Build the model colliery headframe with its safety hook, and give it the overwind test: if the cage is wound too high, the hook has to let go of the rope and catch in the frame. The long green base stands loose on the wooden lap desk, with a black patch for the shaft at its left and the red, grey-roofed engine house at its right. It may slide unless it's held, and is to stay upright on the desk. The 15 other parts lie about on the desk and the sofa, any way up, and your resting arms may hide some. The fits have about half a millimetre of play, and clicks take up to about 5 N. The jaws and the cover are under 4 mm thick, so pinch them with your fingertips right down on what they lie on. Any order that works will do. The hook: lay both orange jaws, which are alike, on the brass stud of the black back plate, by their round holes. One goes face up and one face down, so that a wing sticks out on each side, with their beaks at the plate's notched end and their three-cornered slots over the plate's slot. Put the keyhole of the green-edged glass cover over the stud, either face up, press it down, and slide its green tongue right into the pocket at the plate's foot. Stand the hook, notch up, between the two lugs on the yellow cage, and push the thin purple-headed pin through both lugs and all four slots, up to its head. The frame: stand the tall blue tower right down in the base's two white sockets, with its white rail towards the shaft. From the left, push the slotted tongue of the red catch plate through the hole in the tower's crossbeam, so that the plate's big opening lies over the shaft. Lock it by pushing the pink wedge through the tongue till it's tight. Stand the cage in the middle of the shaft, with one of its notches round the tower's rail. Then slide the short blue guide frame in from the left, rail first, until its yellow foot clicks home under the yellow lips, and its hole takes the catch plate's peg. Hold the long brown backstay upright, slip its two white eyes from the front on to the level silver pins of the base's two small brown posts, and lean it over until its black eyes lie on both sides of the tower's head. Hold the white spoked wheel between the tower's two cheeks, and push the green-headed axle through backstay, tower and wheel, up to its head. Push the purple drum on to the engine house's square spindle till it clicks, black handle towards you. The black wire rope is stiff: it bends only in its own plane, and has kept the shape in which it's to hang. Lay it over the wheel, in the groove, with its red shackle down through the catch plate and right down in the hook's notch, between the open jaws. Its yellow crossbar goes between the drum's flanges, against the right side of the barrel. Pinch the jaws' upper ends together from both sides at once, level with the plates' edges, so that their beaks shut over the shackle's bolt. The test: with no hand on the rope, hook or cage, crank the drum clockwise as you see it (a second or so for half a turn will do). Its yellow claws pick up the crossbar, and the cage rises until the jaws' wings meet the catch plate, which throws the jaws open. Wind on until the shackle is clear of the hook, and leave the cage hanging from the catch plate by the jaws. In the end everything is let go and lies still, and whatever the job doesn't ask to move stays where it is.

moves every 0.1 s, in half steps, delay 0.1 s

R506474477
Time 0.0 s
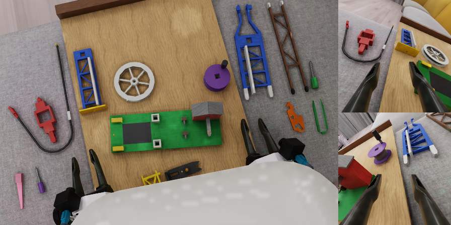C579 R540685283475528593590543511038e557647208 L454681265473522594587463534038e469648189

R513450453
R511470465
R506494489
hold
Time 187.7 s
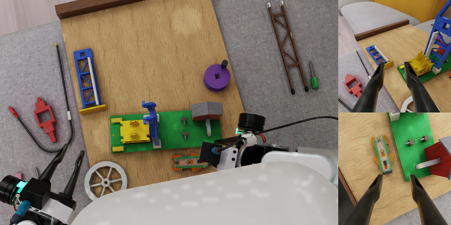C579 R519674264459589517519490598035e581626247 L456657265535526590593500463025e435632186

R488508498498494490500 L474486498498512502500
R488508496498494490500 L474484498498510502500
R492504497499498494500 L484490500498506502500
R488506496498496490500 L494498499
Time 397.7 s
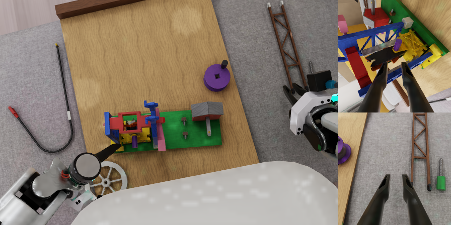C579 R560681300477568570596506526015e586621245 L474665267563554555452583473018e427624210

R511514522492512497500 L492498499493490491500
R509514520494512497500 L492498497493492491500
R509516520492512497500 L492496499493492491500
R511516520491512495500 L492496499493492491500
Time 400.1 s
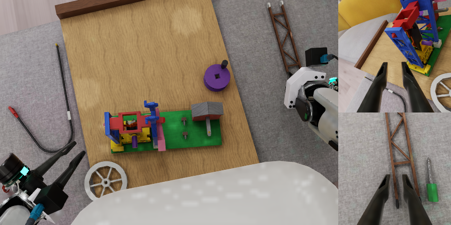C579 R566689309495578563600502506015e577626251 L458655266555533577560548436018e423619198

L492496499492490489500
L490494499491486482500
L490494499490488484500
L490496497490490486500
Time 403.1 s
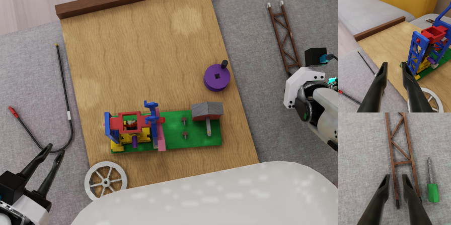C579 R565689309495578562600502506015e576627251 L451651265541534585590500456018e421612195

R500504502
R500504502
R500504502
R500504502
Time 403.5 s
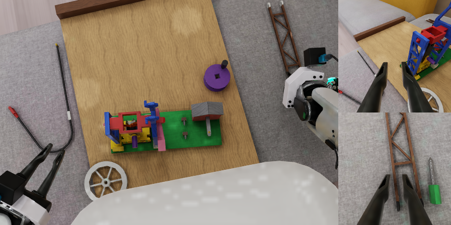C579 R565690310495578562600502506015e575627251 L451651265541534585590500456018e421612195

R500504502
R500504502
R500504502
R500504502
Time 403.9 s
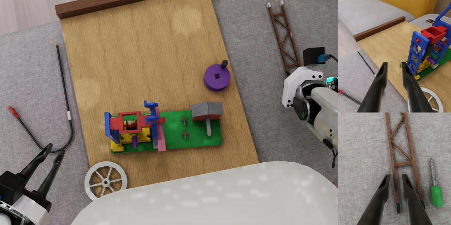C579 R565691310495578563600502505015e574628252 L451651265541534585590500456018e421612195

R500506502
R499506504
R500504502
R500504502
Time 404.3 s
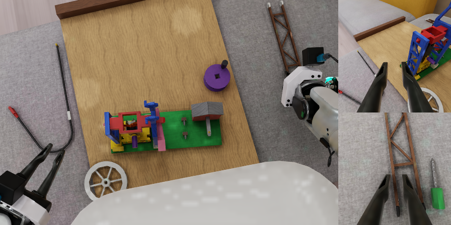C579 R565692311495578563600502505015e572629252 L451651265541534585590500456018e421612195

R500504502
R499504504
R499504504
R497502504
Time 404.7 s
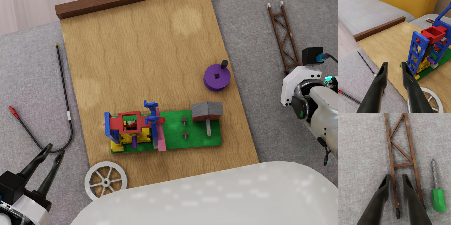C579 R565693311495578563600502505015e571630252 L451651265541534585590500456018e421612195

R500500502500498500484
R500500500500498500484
R500500500500498498495
hold
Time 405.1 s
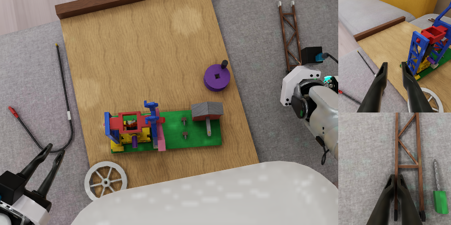C579 R565693311494578562600503506003e570630252 L451651265541534585590500456018e421612195

hold
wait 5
R500484500
R500468500
R476450486
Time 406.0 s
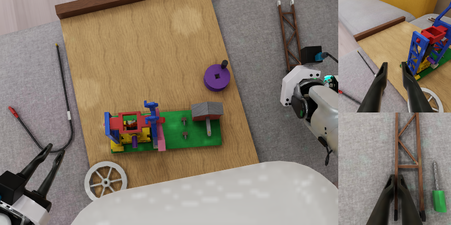C579 R565691311494578562600502507003e572628252 L451651265541534585590500456018e421612195

R450438472
R429432461
R419432458
R449460474
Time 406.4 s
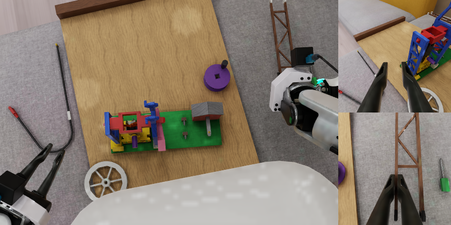C579 R554678305495578563600501506003e581622251 L451651265541534585590500456018e421612195

R485488494
hold
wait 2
R500498502e500500500
R497494506504498501497e500500500
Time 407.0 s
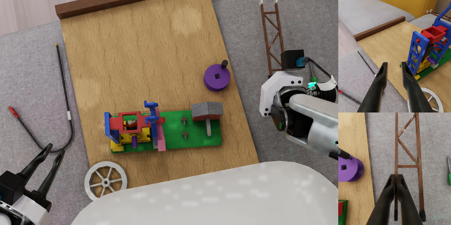C579 R550675303494578562600502507003e582620251 L451651265541534585590500456018e421612195

R494486511510496500497e500500502
R489480517514492498497e500498502
R486470524521490497497e497498504
R482464528525488498497e497498504
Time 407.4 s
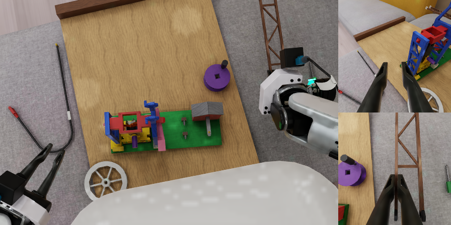C579 R548672306493573568599500511003e582620251 L451651265541534585590500456018e421612195

R477456529529484496497e497496504
R473448530533482497497e497496506
R471440532537482497497e497496506
R467434531541480496497e495496505
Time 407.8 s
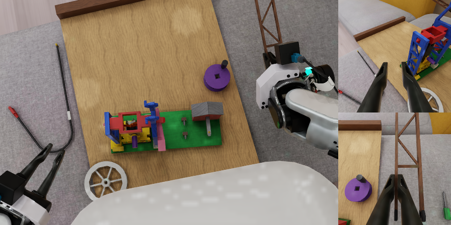C579 R544662312486556582598493521003e581619252 L451651265541534585590500456018e421612195

R462428527545476495497e495496507
R458420522547474495497e495494507
R455414516550474493497e495494507
R452410509552474494497e495494507
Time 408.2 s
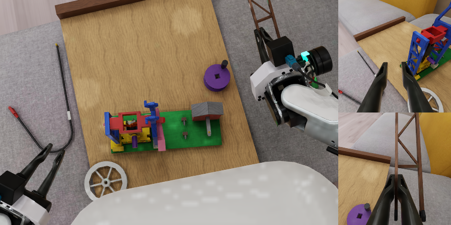C579 R536646317473527592592480533003e580618253 L451651265541534585590500456018e421612195

R449406500554472494497e495494507
R447404490558470492497e495492507
R446406480560470491497e495492509
R446408468560468491497e495492509
